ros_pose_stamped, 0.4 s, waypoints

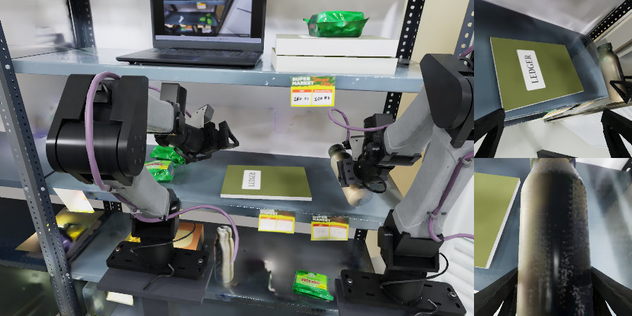R 336 -194 97, 75 11 -65, 22 -97 8, 58. L 272 159 178, 70 -52 -49, -25 -82 52, 90. Camera -458 0 498, 90 14 -42, 16 -99 2
right_pose: {position: {x: 0.3360, y: -0.1940, z: 0.0971}, orientation: {x: -0.901, y: -0.116, z: -0.418, w: 0.008}}
right_gripper: {position: 0.0585}
left_pose: {position: {x: 0.2722, y: 0.1593, z: 0.1785}, orientation: {x: 0.864, y: -0.004, z: 0.405, w: 0.301}}
left_gripper: {position: 0.0896}

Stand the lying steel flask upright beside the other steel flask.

right_pose: {position: {x: 0.3554, y: -0.1612, z: 0.1353}, orientation: {x: -0.835, y: -0.218, z: -0.504, w: 0.025}}
right_gripper: {position: 0.0178}
left_pose: {position: {x: 0.3035, y: 0.1139, z: 0.1781}, orientation: {x: 0.824, y: -0.024, z: 0.384, w: 0.415}}
